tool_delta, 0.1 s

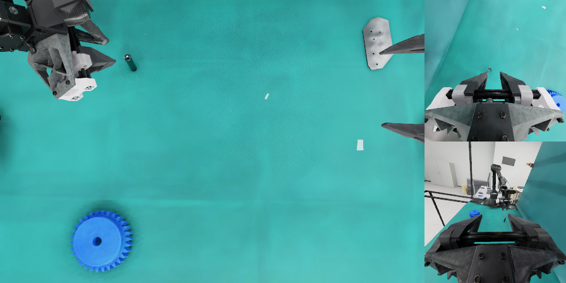R 185 388 133, -100 3 0, 0 -18 98, 70. L -163 549 248, 55 81 20, 35 0 -94, 31. Camera 686, -1 98 20, 100 1 0

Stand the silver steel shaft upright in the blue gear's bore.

L502485517503488496499
